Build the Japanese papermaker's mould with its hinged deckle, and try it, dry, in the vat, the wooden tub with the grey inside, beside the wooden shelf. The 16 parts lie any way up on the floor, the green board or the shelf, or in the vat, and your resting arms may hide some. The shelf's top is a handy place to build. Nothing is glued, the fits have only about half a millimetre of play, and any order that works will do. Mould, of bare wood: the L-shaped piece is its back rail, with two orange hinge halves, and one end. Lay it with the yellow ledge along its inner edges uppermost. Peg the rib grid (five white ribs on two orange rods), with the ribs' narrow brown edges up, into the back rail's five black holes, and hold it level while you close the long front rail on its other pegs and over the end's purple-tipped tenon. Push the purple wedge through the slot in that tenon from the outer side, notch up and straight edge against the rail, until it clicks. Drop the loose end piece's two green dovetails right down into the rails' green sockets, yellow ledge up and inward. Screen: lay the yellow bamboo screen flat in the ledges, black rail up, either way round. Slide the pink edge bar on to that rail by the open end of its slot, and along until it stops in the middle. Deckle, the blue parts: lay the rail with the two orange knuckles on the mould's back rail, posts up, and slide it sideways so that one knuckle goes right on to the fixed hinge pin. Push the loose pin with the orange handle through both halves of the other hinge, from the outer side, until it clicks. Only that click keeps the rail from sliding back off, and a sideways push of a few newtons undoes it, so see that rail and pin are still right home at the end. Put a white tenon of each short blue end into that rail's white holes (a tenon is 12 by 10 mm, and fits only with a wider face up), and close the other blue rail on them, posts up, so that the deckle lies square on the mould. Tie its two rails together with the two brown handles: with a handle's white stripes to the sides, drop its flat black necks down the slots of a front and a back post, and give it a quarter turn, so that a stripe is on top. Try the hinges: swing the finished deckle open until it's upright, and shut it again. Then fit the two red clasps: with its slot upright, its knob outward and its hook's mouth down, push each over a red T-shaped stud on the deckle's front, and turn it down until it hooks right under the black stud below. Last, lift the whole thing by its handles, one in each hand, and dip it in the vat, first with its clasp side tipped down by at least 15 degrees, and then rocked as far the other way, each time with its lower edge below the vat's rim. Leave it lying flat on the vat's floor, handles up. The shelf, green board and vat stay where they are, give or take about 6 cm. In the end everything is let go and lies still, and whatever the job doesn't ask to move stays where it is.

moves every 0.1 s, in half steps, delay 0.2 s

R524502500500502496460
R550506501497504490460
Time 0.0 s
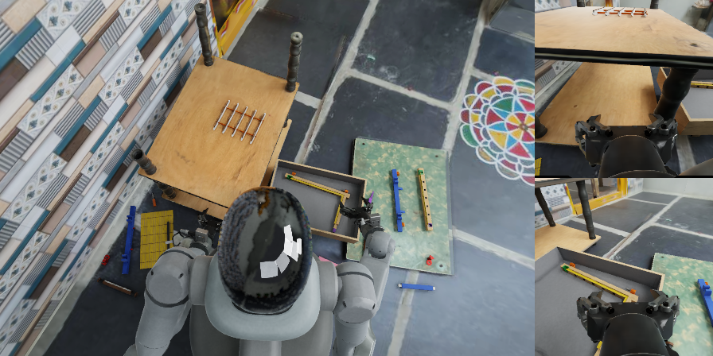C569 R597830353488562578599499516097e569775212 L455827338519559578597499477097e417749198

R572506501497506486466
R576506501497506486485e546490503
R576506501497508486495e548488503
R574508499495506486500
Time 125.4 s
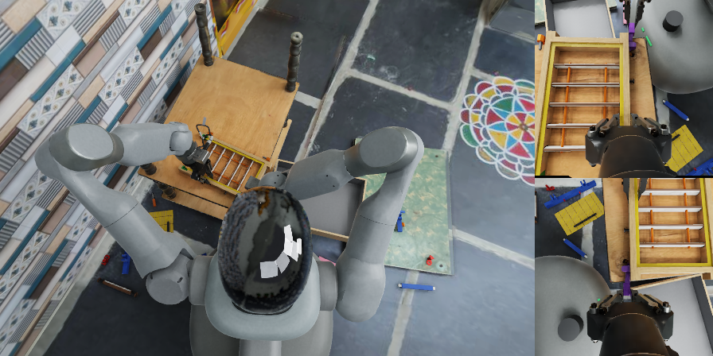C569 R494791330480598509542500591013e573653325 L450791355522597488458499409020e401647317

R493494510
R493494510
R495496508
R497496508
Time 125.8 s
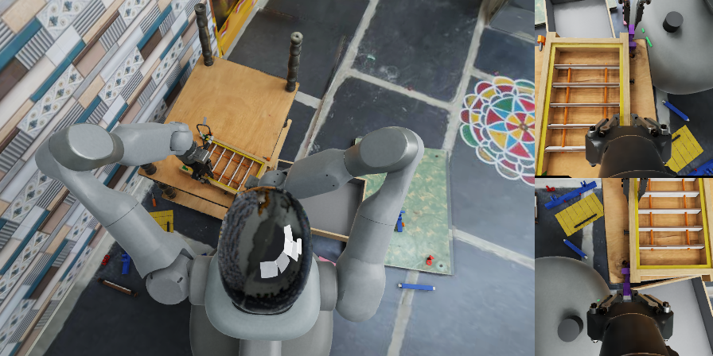C569 R494790331480598509542501591013e573653325 L450791355522597488458499409020e401647317

R497496508
R497496508
R497496508
R497496508
R497496508
R496496506
R498498506
R500498504
R500498504
R500498504
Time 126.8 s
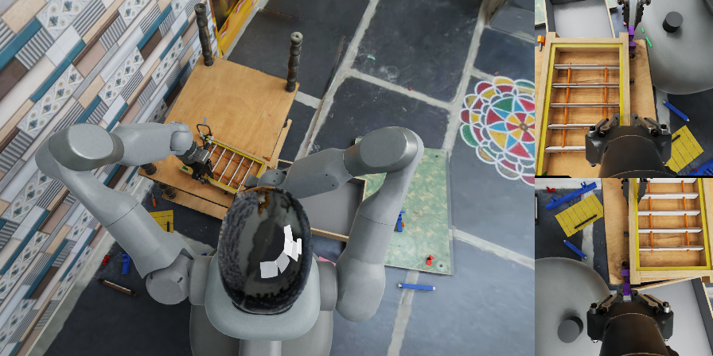C569 R493790332480598509542501591013e573653325 L450791355523597488458499409020e401647317

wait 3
R504500502
R508502497
R508502495
R510504495
R508504495
R508504495
R508504495
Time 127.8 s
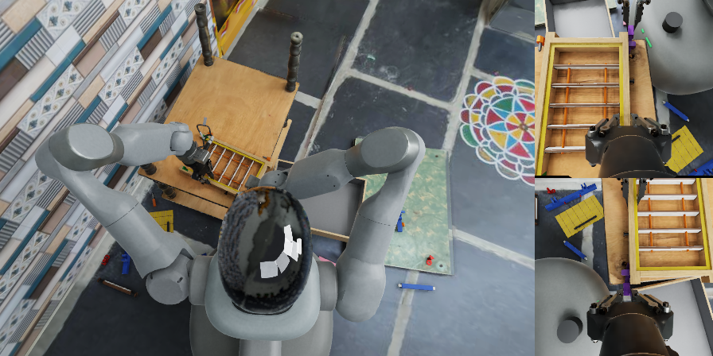C569 R493790331479597509542500591013e574653324 L450791355523597488458499409020e401647317

R508504495
R508504495
R508504497
R506504498
R506504498
R506504496
R506506494
R505506492
R505506492
R505506492
R505506492
R505506492
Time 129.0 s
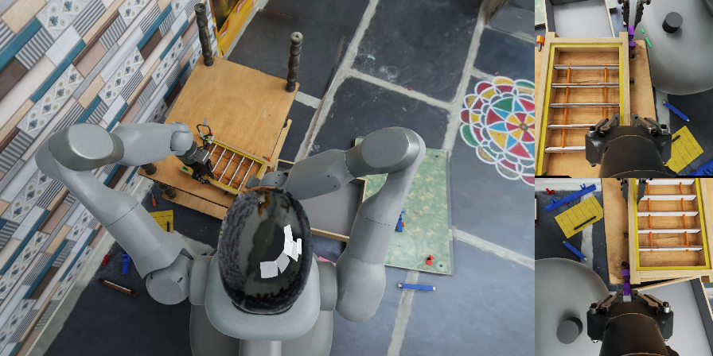C569 R493790331479597510543500590013e574653324 L450791355523597488458499409020e401647318

R505506492
R505506492
R505506492
R505506492
R505506492
R503506492496498496490
R503504492496496494490
R496500498498496496490
R496498498498496496490
R496500498498498500490
R496500498500500504490
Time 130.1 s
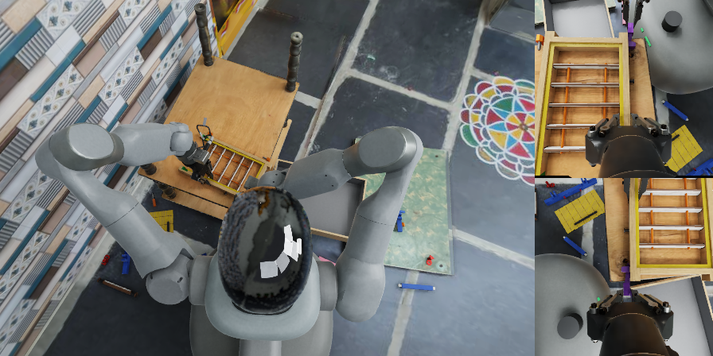C569 R494790331482598508541500591013e573653325 L450791355522597488458498409020e401647318

R496500498
R496500498
R496500498
R496500498
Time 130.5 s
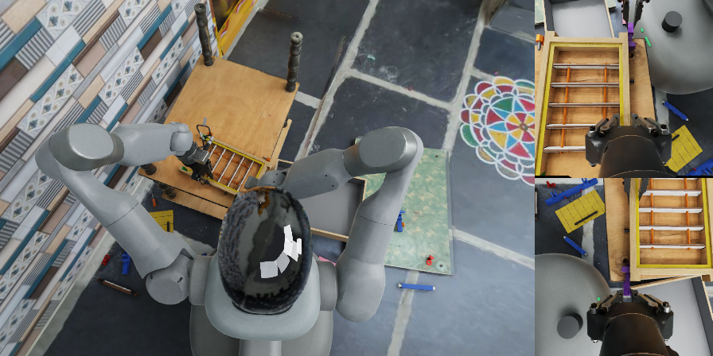C569 R494791331481598508541500591013e573653325 L450791355522597488458498409020e401647318

R496500498
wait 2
R498498500
R498498500500502502490
R498498500
R498496500
R498496502
R498496502
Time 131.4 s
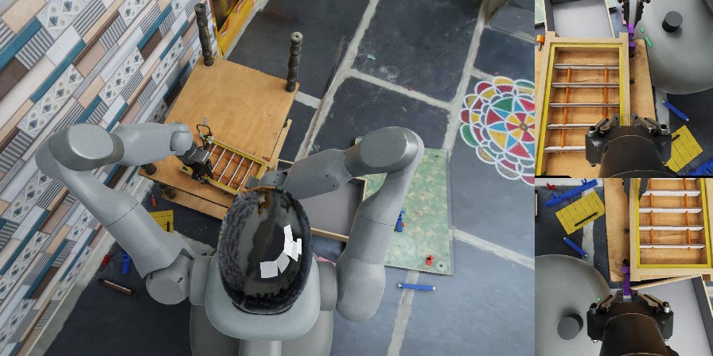C569 R494791331481598508542501591013e573653324 L450791355522597488458498409020e401647317

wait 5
R498498504
R498498506
R496498506
R496500506
R496500506
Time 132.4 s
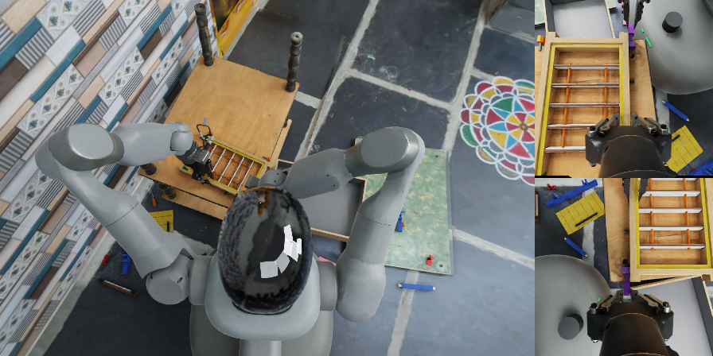C569 R494790331480598508542501591013e574653324 L450791355523597488458499409020e401647317

R498500504
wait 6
R502502500
hold
R504502500500502500514
R504502500500502498514
R504502498500500498512
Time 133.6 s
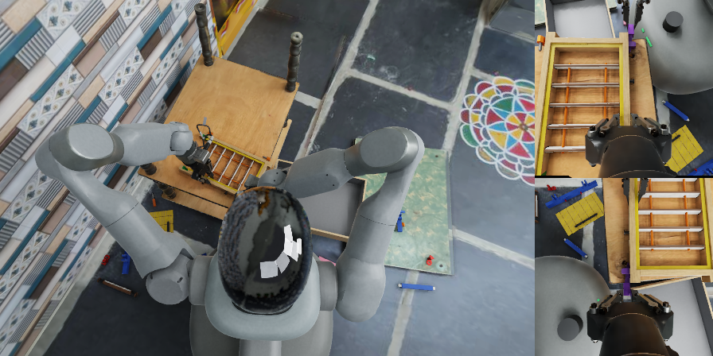C569 R494790331480598508542501591014e573653325 L450791355522597488458499409020e401647317

R504502496
R506502496
R506502496
R506502496
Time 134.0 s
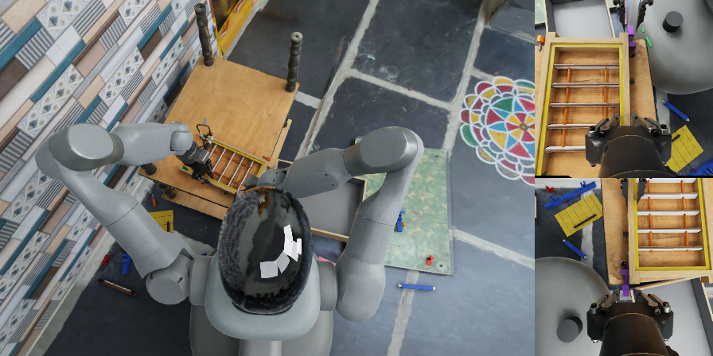C569 R493790332480598509542501591026e574652324 L450791355522597488458499409020e401647317

R512478493
R516454493
R533462490496510502500
R553482487492520503500
R567514484490524501516e539490475
R565534486490524499516e527500488
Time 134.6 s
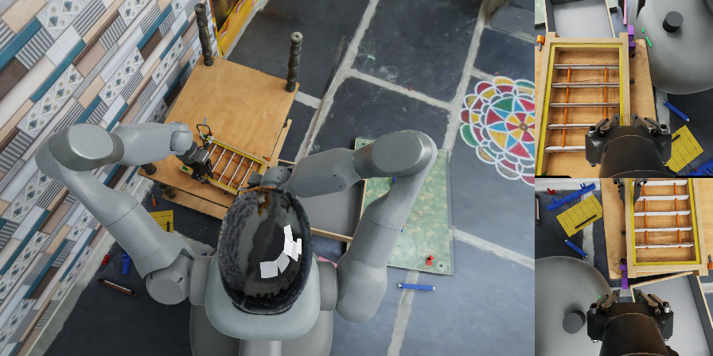C569 R499783330480598507548503588026e579648319 L450791355522597488458499409020e401647317

R567542482488524497511
R563544482490524499500
R563544478490526499500
R561542476488524499500e526514496
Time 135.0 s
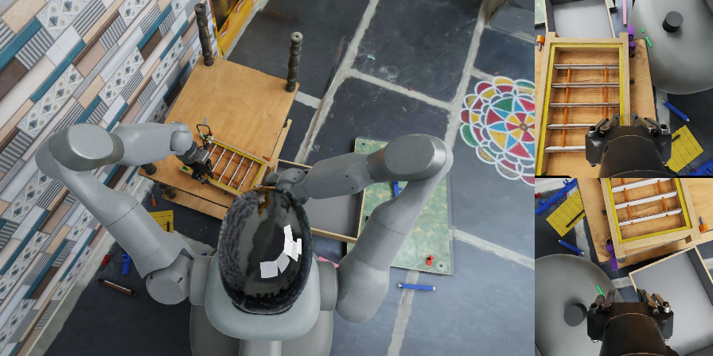C569 R511790328481598505561508579041e586649317 L450791355522597488458499409020e401647317

R559542476488524499500e524512496
R563544476490526499500
R558542474490524499500
R558542474490524499500
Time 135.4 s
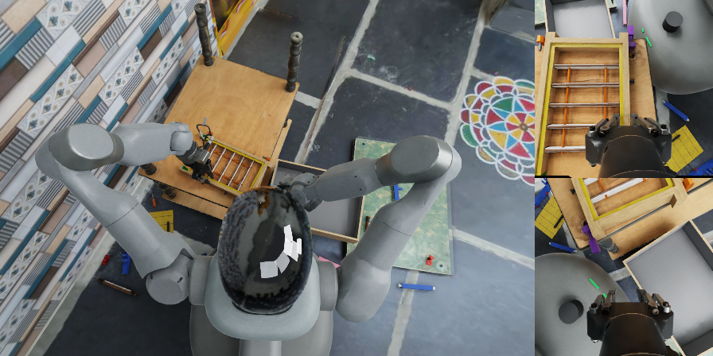C569 R522798325482598501574513566041e592653317 L450791355522597488458499409020e401647317

R560544474490526499500
R556540472490526497500
R556540472492526497500
R558542472492526499500
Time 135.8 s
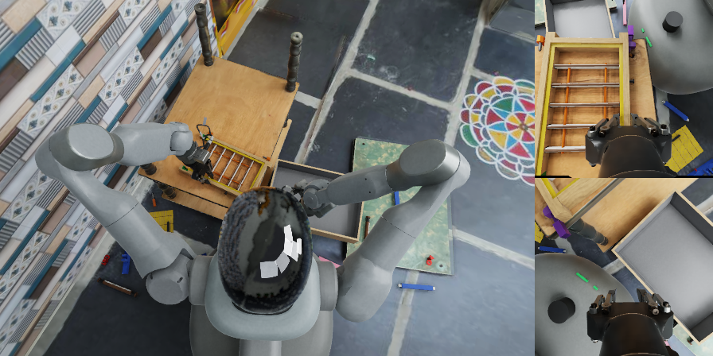C569 R532805321483598499583515554041e598658316 L450791355522597488458499409020e401647317

R556538468490524499500
R554538470492526497500
R554542472492528497500
R554540470492524497500
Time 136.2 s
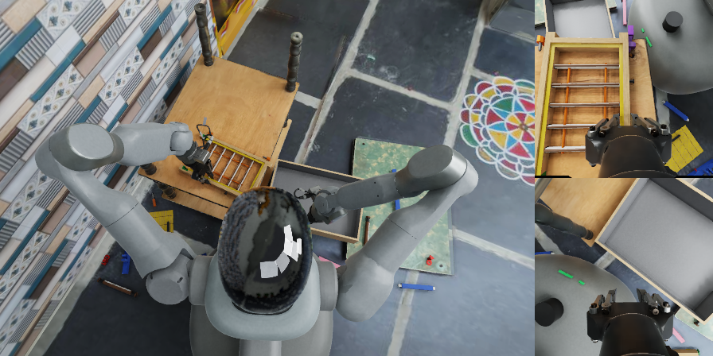C569 R544814317484599497592516535041e606664313 L450791355522597488458499409020e401647317

R554538470494526498500e546536473
R556540466494528498500e550538469
R554538466492526497500
R554538468492524497500
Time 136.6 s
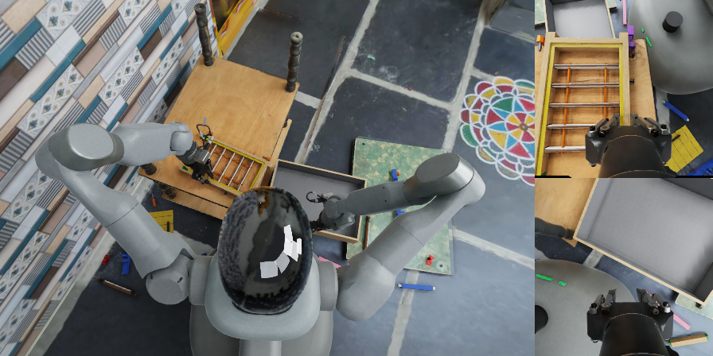C569 R554822311485599495597516518041e613670310 L450791355522597488458499409020e401647317

R556540468494526496500
R554538466494526496500
R552536463494526496500e540534461
R554538463494528496500e541534457
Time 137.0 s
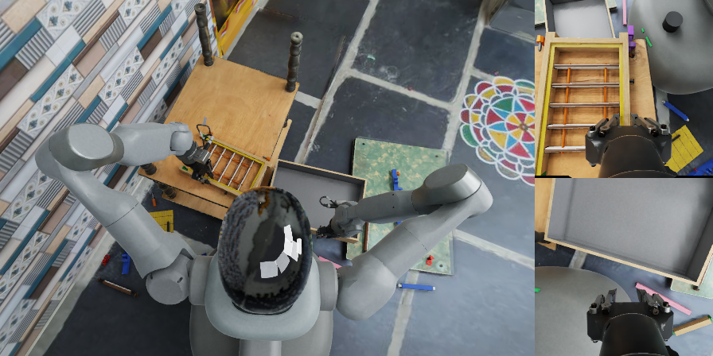C569 R565829306486599494599514500041e620675304 L450791355522597488458499409020e401647317

R552538463494526496500
R554536463496526496500
R556538460496528496500
R553536459496526496500
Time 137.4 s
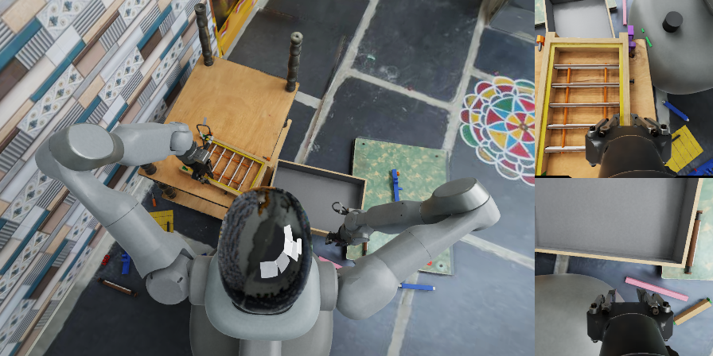C569 R575836301488599494598511483041e626681298 L450791355522597488458499409020e401647317

R553536459496526496500
R553536455496526496500e534530442
R553536455496526496500e534532438
R551534455498528496500
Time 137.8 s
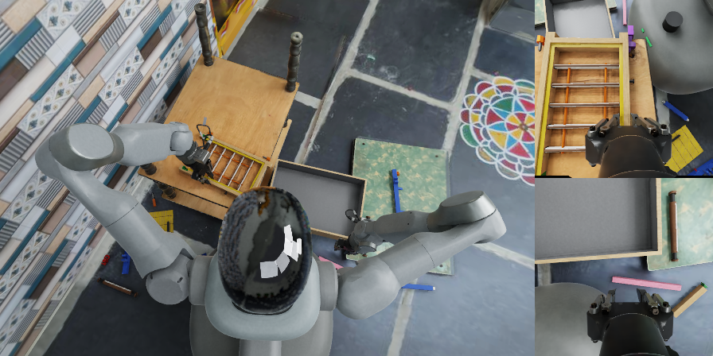C569 R586843294489599494594508466041e631686290 L450791355522597488458499409020e401647317

R553534457498528496500
R553534451496526496500
R553534453498526496500e524526432
R553532449500526496500e523526422
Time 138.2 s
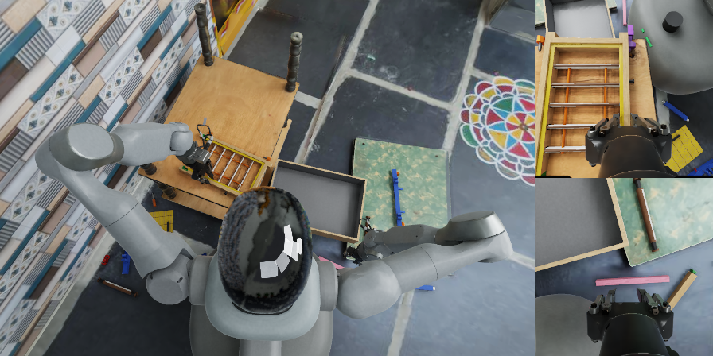C569 R595849287491599495587506451041e636690280 L450791355522597488458499409020e401647317

R553532449500526496500
R532520466498516498500
R534518464498516496500
R543522459500522496500e510516435
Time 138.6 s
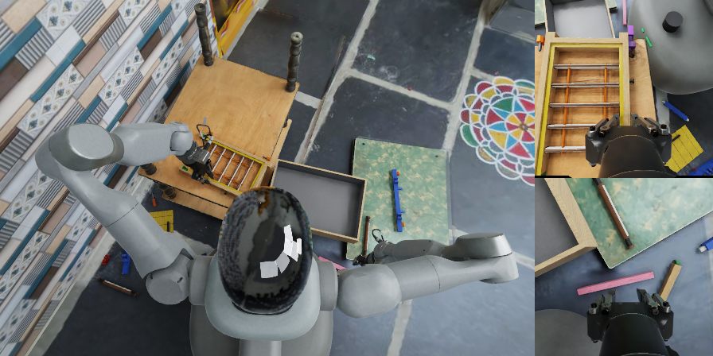C569 R605855278493600496577503437041e639695267 L450791355522597488458499409020e401647317

R555526444500526494500e509518423
R534516466500518496500
R530514466502516498500
R536514466502518498500
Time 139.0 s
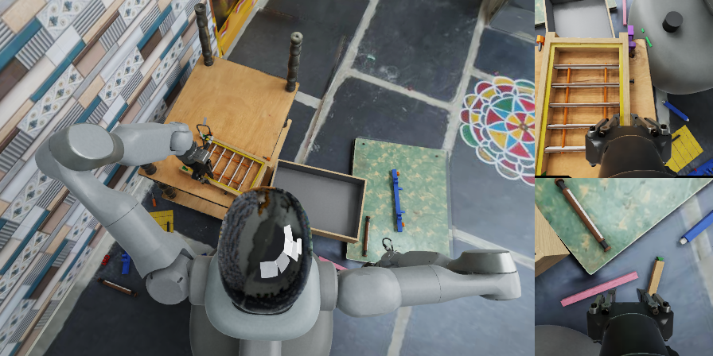C569 R614859271496600497568501427041e641697259 L450791355522597488458499409020e401647317

R543516451500518496500
R534512462500514496500
R520508471498510496500
R515506477500508498500
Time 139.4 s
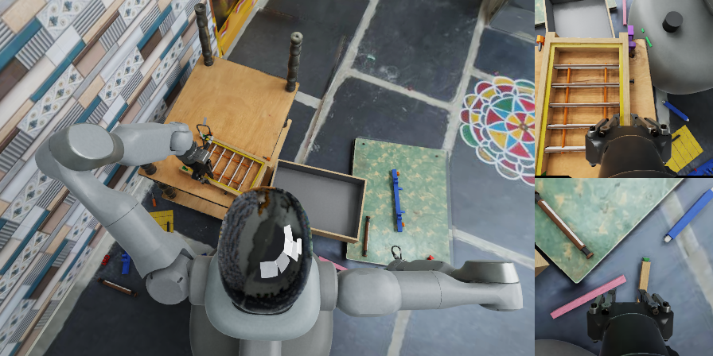C569 R621862266498600499560501420041e641698254 L450791355522597488458499409020e401647317

R513504481500508500500e500504474
R515504479500508498500e500502474
R513504481500506498500
R509504485500504498500
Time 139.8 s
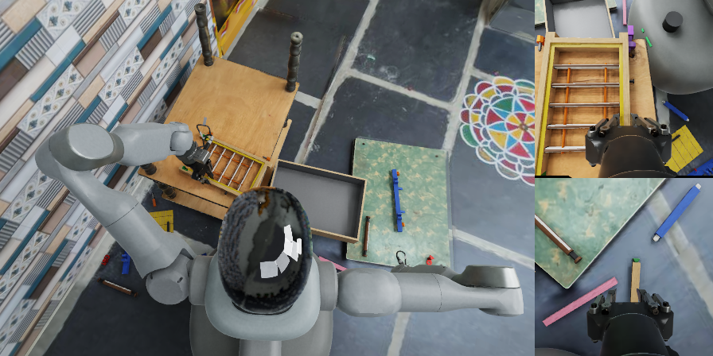C569 R624863262499600499555500417041e641699251 L450791355522597488458499409020e401647317

R511504485500506498500
R509502485
R509502487500504500500
R503502490
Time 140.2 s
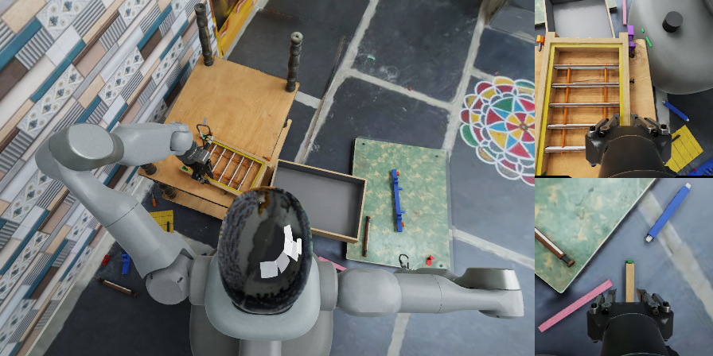C569 R626864260500600500553500415041e641699250 L450791355522597488458499409020e401647317

R499502490
R497500492
R500500494
R498500494
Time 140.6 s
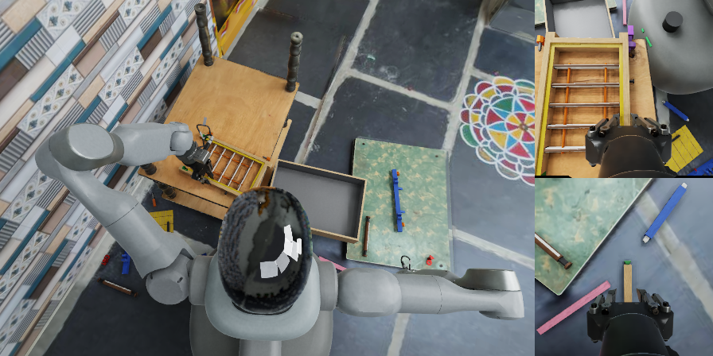C569 R627864260500600500552500415041e641699249 L450791355522597488458499409020e401647317

R498500494
R498500494
R497500492
R497500492
R498500494
R498500494
R498500494
R498500494
R498500494
R498500494
R498500496
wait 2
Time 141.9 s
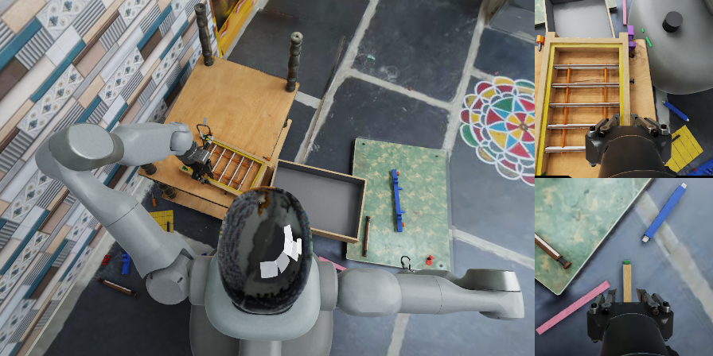C569 R627864259500600500552500415041e641699252 L450791355522597488458499409020e401647317

hold
R502518498
R506536496
R510548499498492498500
R505546508e492546539
R501540510e495540510
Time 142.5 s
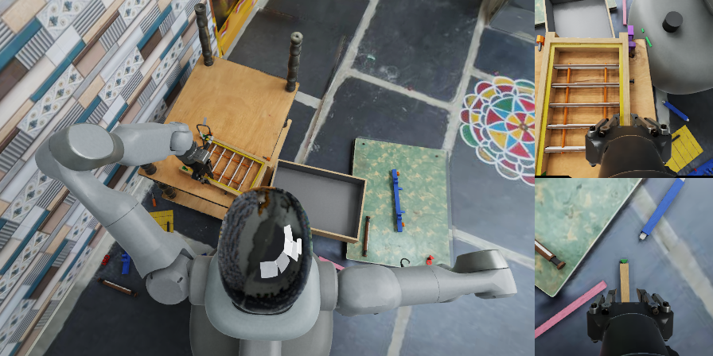C569 R628869257500600499551499414041e640703262 L450791355522597488458499409020e401647317

R503532512
R503520514
R501516510e499514492
R500518506e501516484
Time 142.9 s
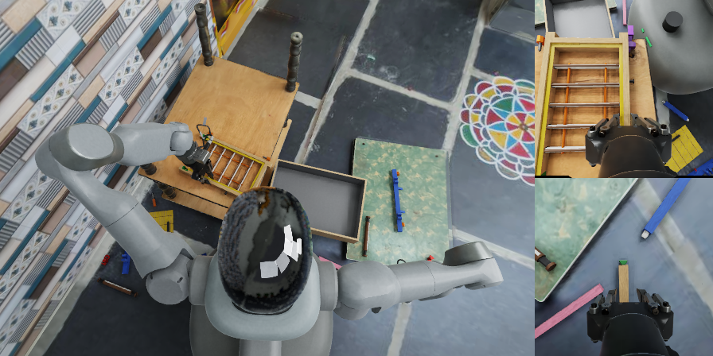C569 R628876257500600499552499415041e639710266 L450791355522597488458499409020e401647317

R503516508
R505516508
R500514506
R500514506e499512488
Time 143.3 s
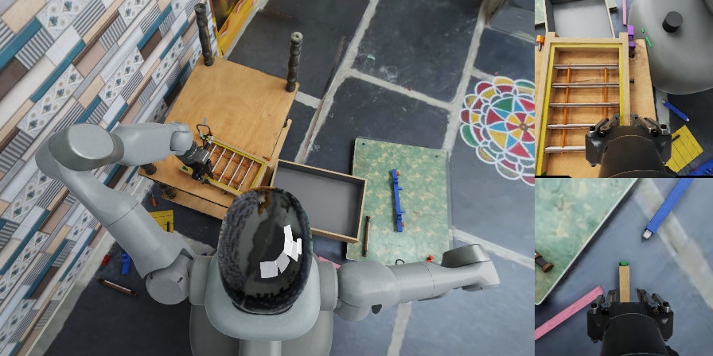C569 R628879257500600499552499414041e639713265 L450791355522597488458499409020e401647317

R500514506e501512482
R503508508502502500460
R505502508502502500460
R502500502502500500470
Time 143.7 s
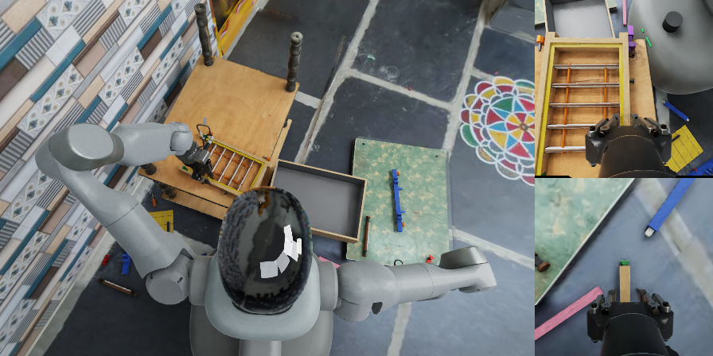C569 R627881258500600500552500415030e638715264 L450791355522597488458499409020e401647317

R502500502500500500481
R502500502500500500481
R502502502500500500481
R502502504
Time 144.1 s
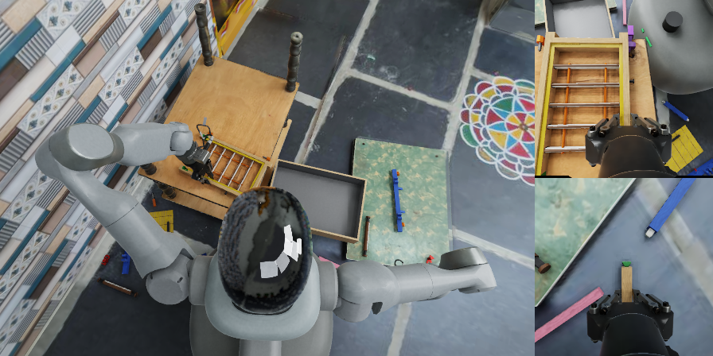C569 R627881258500600500552500414020e638715264 L450791355522597488458499409020e401647317

R502500504
R498500504
R500500504
R500500504
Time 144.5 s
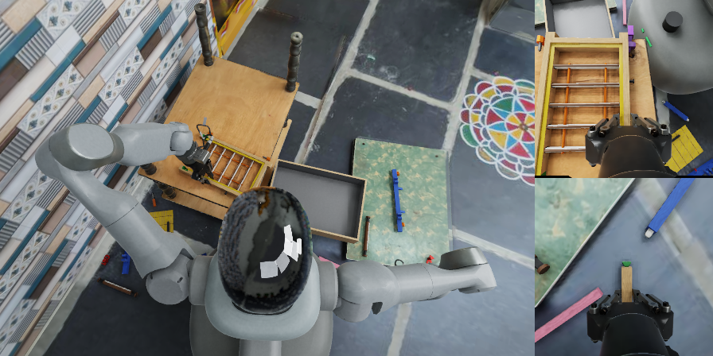C569 R628881258500600500552500414020e638715264 L450791355522597488458499409020e401647317

R500500504
R500500504
R500500504
R500500504
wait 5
L500500500500500500514
L500500500500500500514
L500500500500500500512
hold
hold
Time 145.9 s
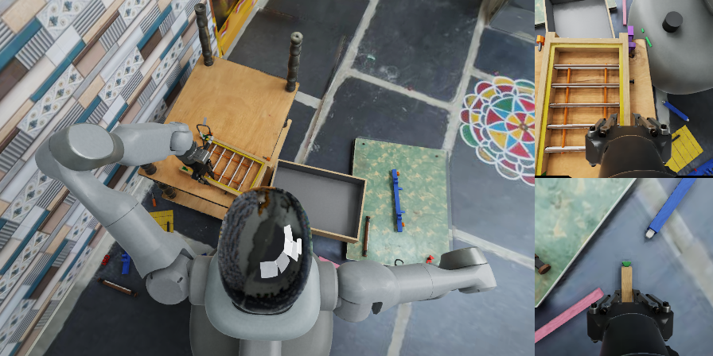C569 R628881258500600500552500414020e638715264 L450791355522597488458499409032e401647317

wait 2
L494476502
L488452505
L505442510503498490500
L524444504505496480500
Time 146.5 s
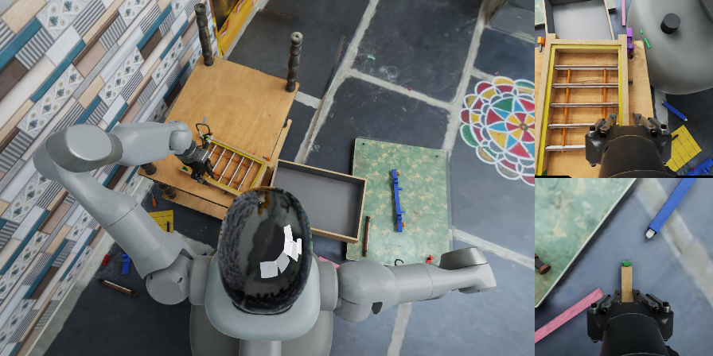C569 R628881258500600500552500414020e638715264 L449788355522597488458498409033e400646315

R500476500e510476461 L546464497506494472508
R500450500e514450437 L562482494506492466508
R489438515510498501490 L563494490504492466505
R474438532518490505490 L558496492506492470500e449548481
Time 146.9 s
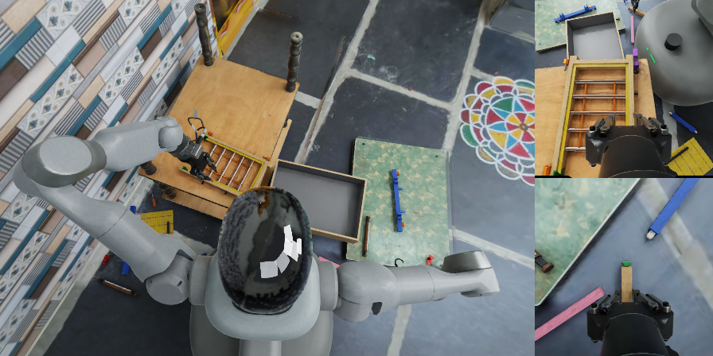C569 R628877258500600499553500415020e639711259 L458778355542591493462510408039e391647307

R474454526514492507490 L542498491505494478500e461540484
R472462530516490507490 L541498489503494478500
R465462542520484507490 L550496493504494474500
R468468534516488507490 L540500491503494478500
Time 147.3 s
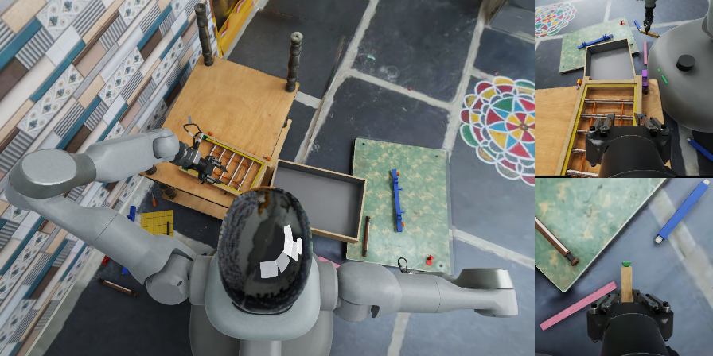C569 R624868264496599510558510419020e641703250 L467778354557582498469519407040e383654304

R470466534518490507490 L537498490503494478500
R466460540522486507490 L543496489504492476500
R470464534518488505490 L537498488503494478500
R470462534518486505490 L537494488503494478500e473544488
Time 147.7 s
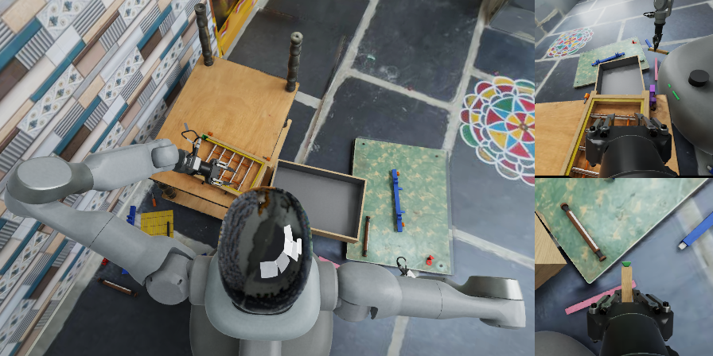C569 R617859273489596525567526430020e640698243 L477777353572570505479528406040e377662301

R464456540520484507490 L539490489504490476500
R468460536518488507490 L535490486503492478500
R468458536518486505490 L535486484503494478500
R464452538520484505490 L537478488502492476500
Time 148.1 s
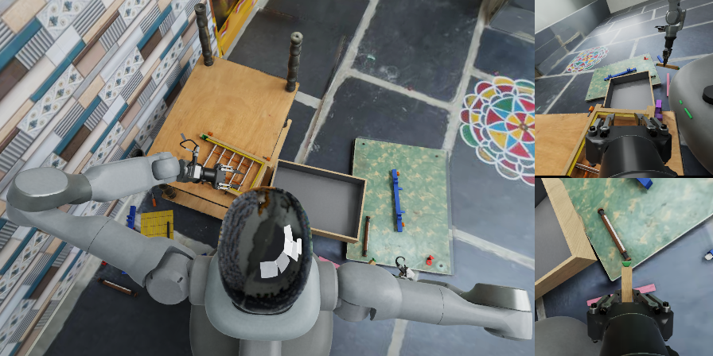C569 R611853280483592535572536441020e640694239 L484775351581558510488532406040e372670299

R468456536518486505490 L533480484501492478500
R466458536518484505490 L531476484502490476500
R461454541522482507490 L533470482502490474500
R466460534518486505490e500490502 L527474482501492478500
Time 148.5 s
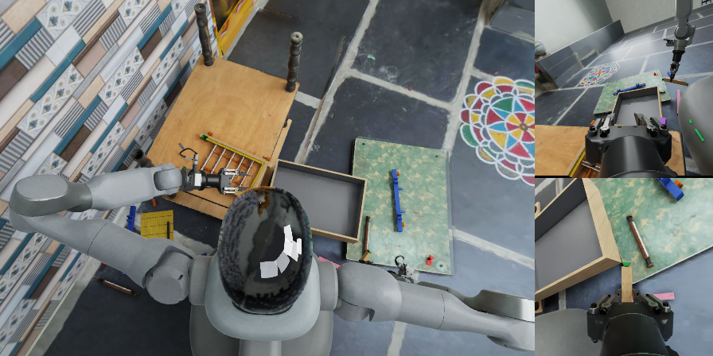C569 R605844287475586544577546455020e639691235 L491771349589544516500535406040e369677297

R462462534518482505490e500492506 L529464480502490476500
R447456545524474506490 L533454476504486470500
R445456546524474506490 L526458472500488472500e485542479
R447460541522476507490 L519466479499492478500e489534481
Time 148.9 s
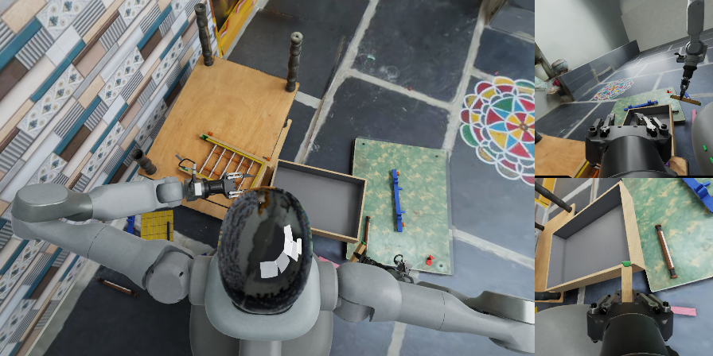C569 R596834296463576554580555477020e638689234 L498762345594523526516536408040e366684294

R462472530516484505490 L511476489501494486500
R462470528516482503490 L506490494
R452462535520478505490
R462468532516484505490
